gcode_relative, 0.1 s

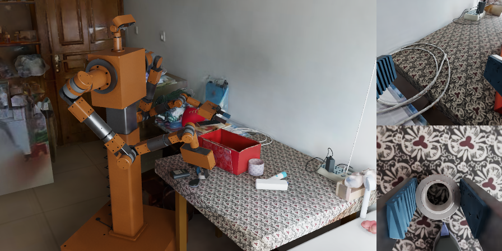R 488 -99 21, 11 33 -94, 96 -29 1, 38. L 470 396 141, 93 1 -37, 1 -100 -2, 88. Camera 995 -1672 873, -33 88 -34, 94 35 0

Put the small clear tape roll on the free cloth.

T1 G91 G1 X-0.6 Y-0.3 Z5.6 A0.0 B0.0 C0.0 S31.4
